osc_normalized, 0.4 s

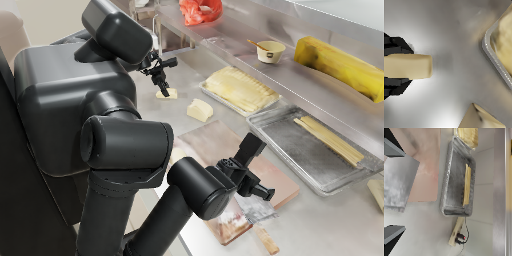R 356 -216 192, 79 15 -59, 17 -99 -1, 107. L 425 598 23, 34 -20 -92, -50 -87 0, 41. Camera -68 -596 818, 37 68 -63, 88 -47 0

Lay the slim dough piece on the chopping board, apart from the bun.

[0.000, 0.000, 0.000, 0.000, 0.000, 0.000, -1.00, -0.046, -0.293, 0.312, -0.001, 0.003, -0.004, 0.47]
